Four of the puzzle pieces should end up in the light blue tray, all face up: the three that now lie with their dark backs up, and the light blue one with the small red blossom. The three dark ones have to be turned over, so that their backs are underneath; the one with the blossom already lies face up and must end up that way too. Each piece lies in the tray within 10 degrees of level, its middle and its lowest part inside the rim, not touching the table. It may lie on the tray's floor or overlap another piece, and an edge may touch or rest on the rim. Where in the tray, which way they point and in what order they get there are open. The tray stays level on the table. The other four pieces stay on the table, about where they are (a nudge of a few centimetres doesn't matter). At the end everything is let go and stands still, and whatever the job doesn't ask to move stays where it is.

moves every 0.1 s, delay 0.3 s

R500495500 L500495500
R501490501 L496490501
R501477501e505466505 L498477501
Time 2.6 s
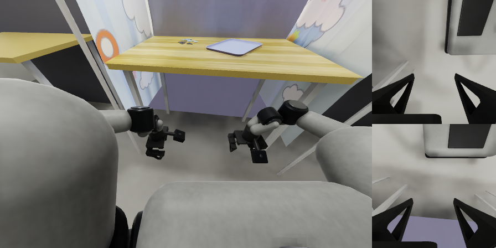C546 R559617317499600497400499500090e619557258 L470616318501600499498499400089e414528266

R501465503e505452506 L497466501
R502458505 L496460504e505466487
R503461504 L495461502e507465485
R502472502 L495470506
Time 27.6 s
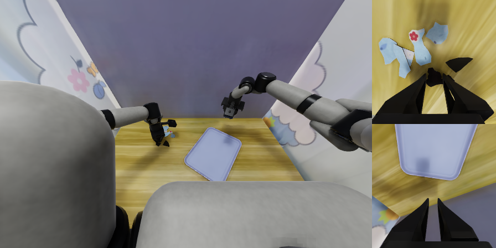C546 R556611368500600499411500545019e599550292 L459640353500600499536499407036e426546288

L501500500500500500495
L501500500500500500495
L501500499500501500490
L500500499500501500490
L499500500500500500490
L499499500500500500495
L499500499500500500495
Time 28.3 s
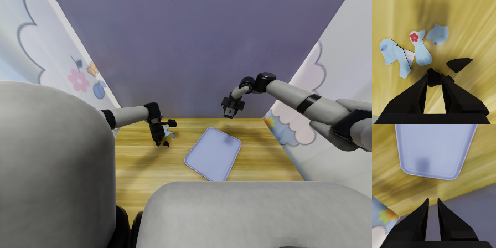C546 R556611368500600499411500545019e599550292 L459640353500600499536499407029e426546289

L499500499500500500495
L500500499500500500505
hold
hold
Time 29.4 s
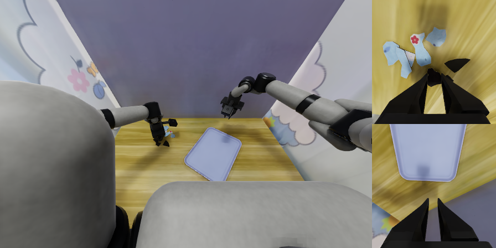C546 R553611366489599489421498561019e598550292 L460636354501600500534500406029e426545288

R480499492479534517500 L537480511509520493500
R480503489478534517500e505502494 L537479511509519493500
R480503490478535517500e508502492 L536480512509519493500
R482502492479535517500 L538480511510520493500
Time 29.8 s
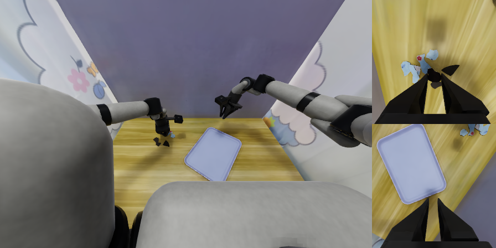C546 R544609364458587475458506590019e598548292 L473629357511599508512507401029e425541288

R481499493480535517500 L538479511510520493500
R483503491478535517500 L540478512510520493500
R483504491478535517500 L538478513510520493500
R482504492478534517500 L535480512508517493500
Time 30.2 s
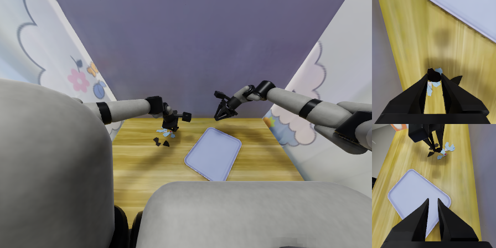C546 R535609362426564482503530595019e601552289 L486624360524596515486519403029e425541288

R482504491478534517500 L526485511507514495500
R483505490478535517500 L517489507505509497500
R484506489477534517500 L513492504503506498500
R485507491480531515500 L507494503502503499500
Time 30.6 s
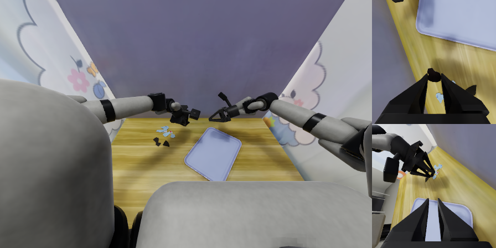C546 R526607361409540510535562571019e606560281 L500617365537591519465533412029e427541290

R486506493482528513500e501527475 L503495503
R481507500487519509500e491527487 L501496502
R476510505492511506500 L501496502
R479506510497506504500 L501496502
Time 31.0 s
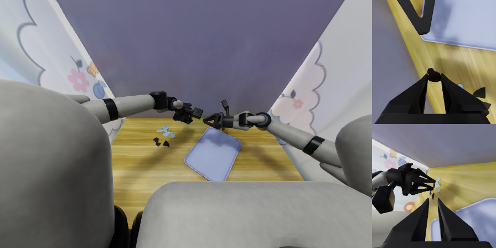C546 R519608358413527542542586531019e607570272 L503615365539590519461535415029e428542291

R483502507499502502500 L501496502
R493503505 L501497501
R499502502 L500498501
hold
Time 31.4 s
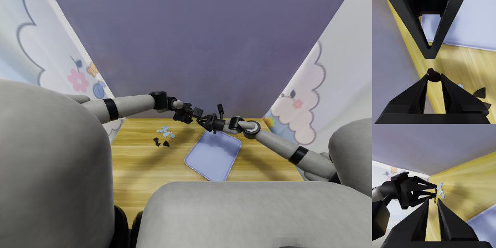C546 R512610361416525549538590521019e603578271 L503615365539590519461535415029e428542291

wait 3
R497503503
R492506505
R486507506
R483505507
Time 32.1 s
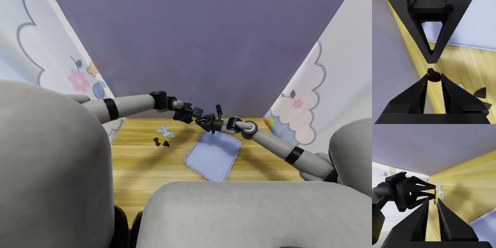C546 R511611362417525549539590521019e601580272 L503615366539590519461535415029e428542291

R484503507
R487501506
R493500503500500501495
R497499500500500500495
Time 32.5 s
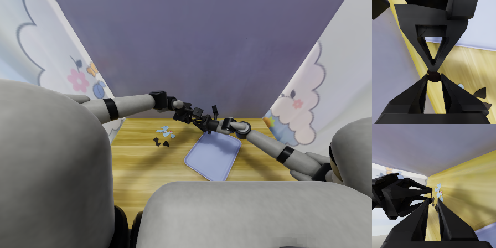C546 R506615364417526549539590520019e597582275 L503615366539590519461535415029e428542291

R499499499500499500492
R499499499500499500493
R499499499500500500495
hold
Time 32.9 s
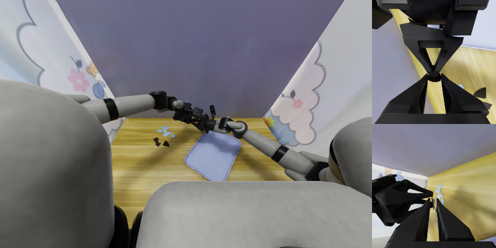C546 R504615365417525549539590520009e595583276 L503615366539590519461535415029e428542291

hold
hold
hold
L500498500500500499514
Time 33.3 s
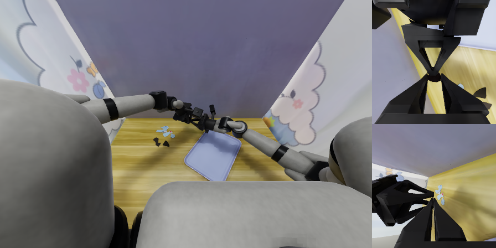C546 R504614366417525549539590521002e595583276 L503615366539590519461535415029e428542291

L500498499500500499514
R505497497 L497495500500500500509
R511495495 L494494499
R518494492504499497500 L489490498500501501500
R522494490508498494500e522481491 L484487496499503501500
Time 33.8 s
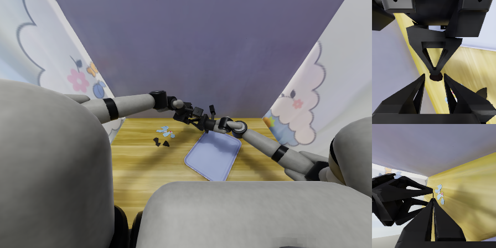C546 R504615365417526549540589521001e596582275 L503614366540590520461536415042e428541290

R523495495517496485500e521478493 L475497493499510505500
R519498498524494478500 L468507491500516508500
R515495499529491475500 L459517489500520511500
R516496499531490472500 L453520488500522513500
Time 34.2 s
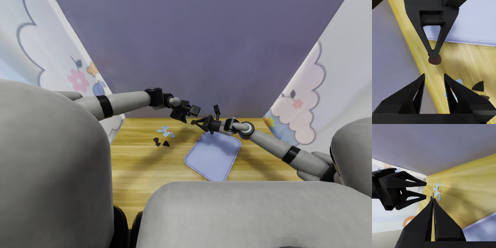C546 R513615362419531550550580532001e602577273 L499611364540590517453535419042e426539289

R519500500531489469500 L453521487500523514500
R518501499530487469500 L455520487500523513500
R518501499529485469500 L456520487500523513500
R518503499528484468500 L455520486499523513500
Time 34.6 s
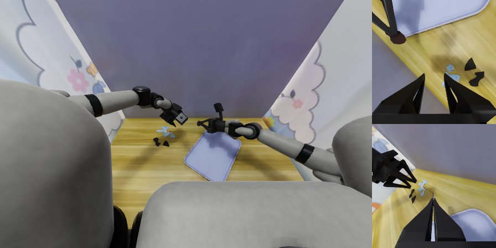C546 R519616361427541555568532566001e607570271 L483618360528596507424526440042e424537287

R518506499526483467500 L458520486499523512500
R518507499525482467500 L460519488500522511500
R519509500523480467500 L470518489500518509505
R519512500522479467500 L478517491499514507505
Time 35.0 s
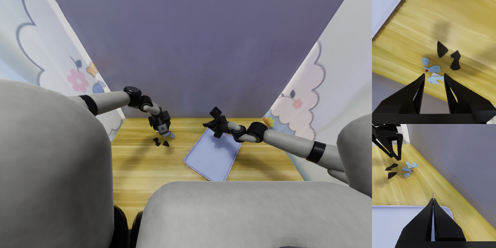C546 R527619360437551558551471581001e610563271 L463625355510600501405509471042e424538287

R521515502520479467500 L489514495499507503500
R520517500518479467500 L497511498
R517513501515482473500 L501507499
R514511501511485478500 L500503499
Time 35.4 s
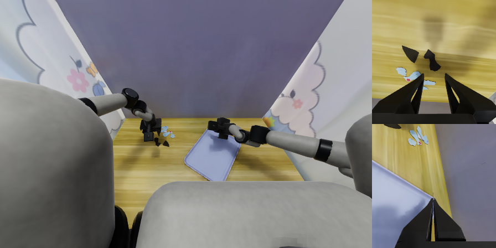C546 R533625359445560559502431572001e611557272 L453631352499600500400499491046e424540287

R511507502507490485500e501499499
R507504501504494491500e501501498
R504502501502498496500
R502502499
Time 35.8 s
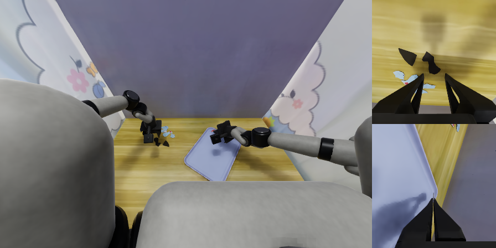C546 R539630359453566559463425555001e611554273 L453633352500600500400500491046e424541288

R501502499
R501502498
R501501499
R501502499
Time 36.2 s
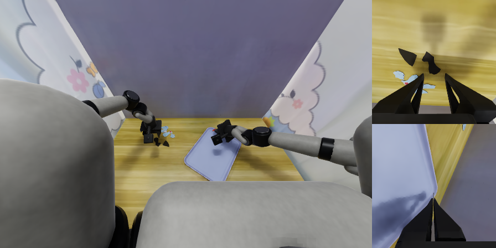C546 R540630360454566560460425552001e611554273 L453633352500600500400500491046e424541288

hold
hold
hold
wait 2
R500502500 L500503500
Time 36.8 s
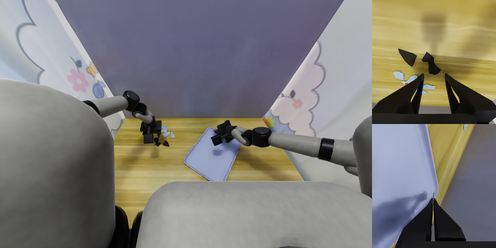C546 R540630360454566559460425553001e611555273 L453633352500600500400500491046e424542288

R500505499 L500507500500501500500
R500507499 L499510500
R499507500 L501511500500501500500
R498507500 L502510500
R497506500 L502509499
R498502500 L501507500
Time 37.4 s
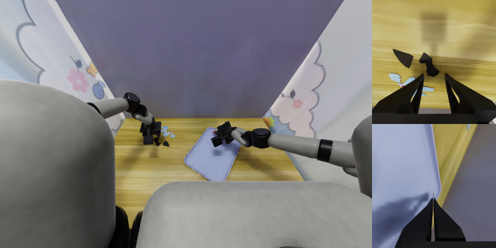C546 R540633359455567559459426553001e611556273 L453637352499600500400499492046e425543288

L501505501
R499497501500499500519 L501502501500500500495
R500497500500499500519 L501501500500500500495
R501497501501500500511 L500501500500500500490
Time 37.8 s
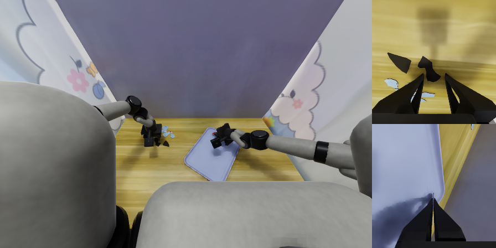C546 R540635359455567559459426554001e610557273 L453640352499600500400499493046e425545288

R500498501 L499501500500500500490
R500497501 L500501499500500500490
L500501499499500500490
L500501500500500500490
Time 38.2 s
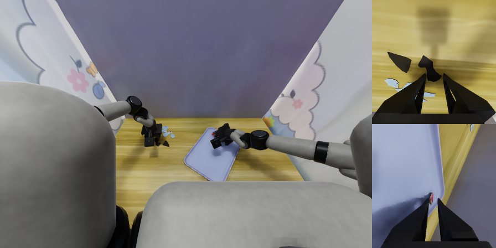C546 R540635359454567558459426553019e610557273 L453640352500600500400500493033e426546289

L500501499500500500495
L500500499500500500495
L500500500500500500495
R503495496 L501496500500500500505
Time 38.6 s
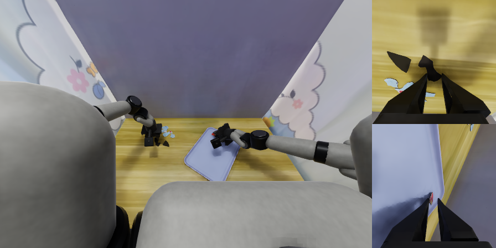C546 R540635359454567558459426553019e610557273 L453640352500600500400500493031e426546289

R506491492 L500491500
R509484489499502502500 L503482501500499499500
R511480489498503503500 L507475502500497498500
R505481494494508511500 L519474508501490495500
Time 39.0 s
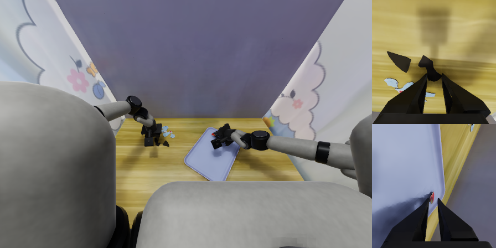C546 R541634357454568558458426553019e611555272 L453640352500600500400500493031e425545289

R498484499490514519500 L530478511501483492500
R490482501486519526500 L538481511500480490500
R486482500482522531500 L540481510499479490500
R487484499479522533500 L539480512500479490500
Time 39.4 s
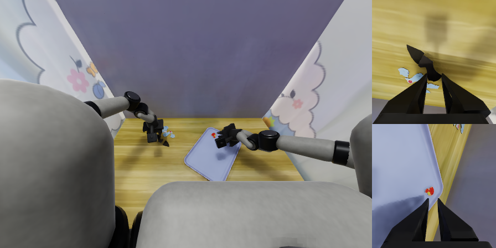C546 R542627354451565558477426563019e614551269 L461632354508600500403508478031e425542288

R489485500478521534500 L540480511500479490500
R487486499477519534500 L539481510499479490500
R485486499475518534500 L539481510499479489500
R485485499474517534500 L540480510500479489500
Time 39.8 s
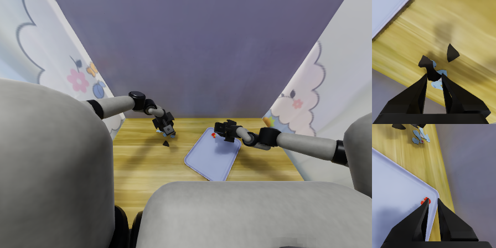C546 R537620355441556558532450580019e615553267 L477626359522597505417521448031e425541288

R485485500474516534500 L543481509500479489500
R484486500472514534500e499514498 L539482508500482490500
R483488500471513534500e498514499 L537484507500485490500
R483490498469511533500 L527488504500489493500
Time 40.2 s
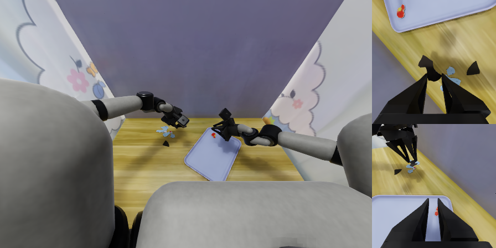C546 R532615354431546556565505576019e615555267 L491620364533594513443531424031e426541288

R483492497468509532500 L518491502500494495500
R487494499470507528500 L510494500500498497500
R488492502474507525500 L506495500
R482496507482505518500 L505495499
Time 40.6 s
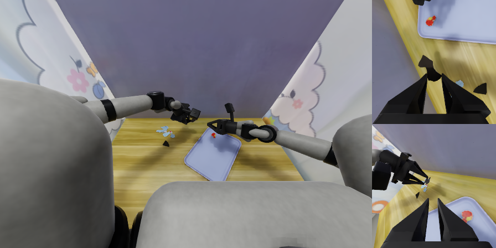C546 R525610354422534552559565547019e614560267 L501616366538590520460536416031e427542290

R476501511488503512500 L505495499
R477502511494501507500 L504495499
R481500510499500503500 L504495499
R491499506 L503496500
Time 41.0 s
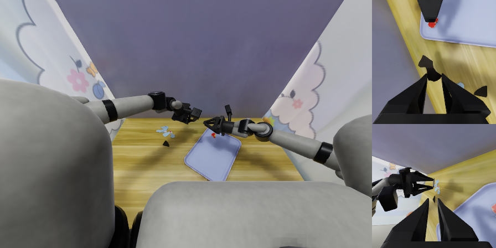C546 R519610357417527549542588521019e610565270 L501616366539590520460536415031e427543290

R497497503 L501497501
R499497501 L501498501
R500497501
R500497501
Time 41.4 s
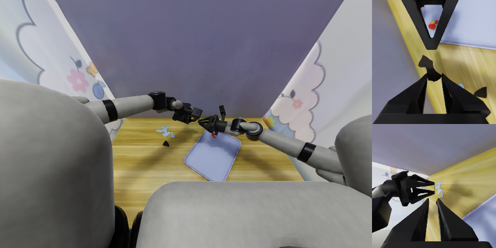C546 R515610359417525549539590520019e606570273 L502615366539590520461536415031e427543290

R500498501
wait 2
R499499506
R497500511
R492501514
R488501513
R487500510500500501496
R488500507
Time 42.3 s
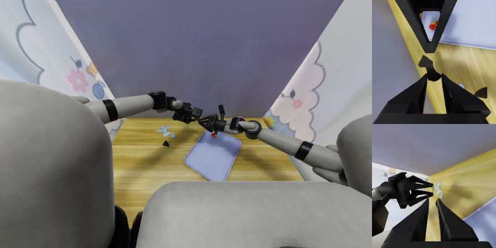C546 R514611362417526549539590519019e605571274 L502615366540590520461536415031e427543290

R493500504500500500492
R498500502500500500493
R500499501500500500495
R500500500500500500495
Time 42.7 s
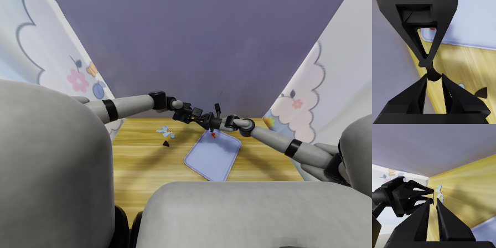C546 R510612365417525549539590520011e601573277 L502615366540590520461536415031e427543290

hold
hold
hold
hold
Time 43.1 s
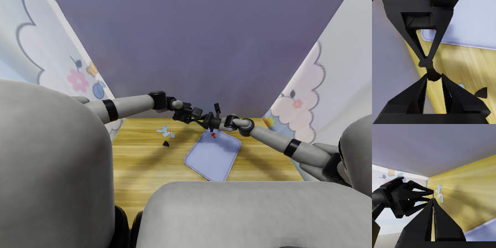C546 R510612365417526549539590519001e601573278 L502615366540590520461536415031e427543290

R499499500500500500505 L500499499500500500514
L499498499500500500514
R505497497 L497496499500500500509
R512496494 L496494499
R518496489504499496500 L493489499
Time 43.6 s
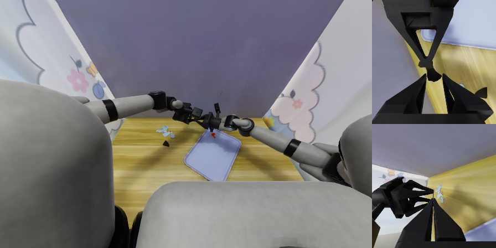C546 R510612365417525549539590520001e602573277 L502615366540590520461536415043e427542290

R521493487509498493500 L487485500
R517496488517496485500 L482492496499503504500
R513500489523495479500 L479502490498507507500
R510500488528493474500 L474512484498511510500
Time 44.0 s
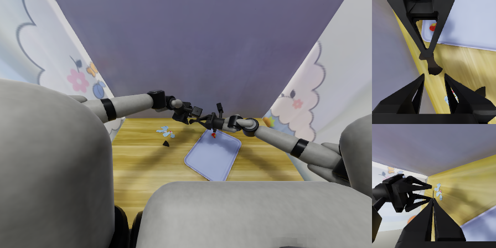C546 R515610362417527549544586526001e605569275 L501612366541589520461536415044e426541289

R510501486530491470500 L469519480498512513500
R512502488531489469500 L464521481497513514500
R512500489531488469500 L463520481497514514500
R512503488529487468500 L462520481498513515500
